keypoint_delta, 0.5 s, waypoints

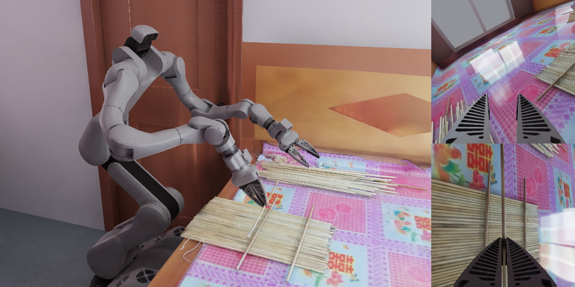R 181 735 1358, 53 85 -1, 81 -51 -30, 6. L 418 671 1627, 66 46 -59, -75 39 -54, 59. Base. Camera 847, 0 34 94, 100 0 0

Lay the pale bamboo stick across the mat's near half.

R405514513458514516451529518 L531524602568495551514522617 B500500500
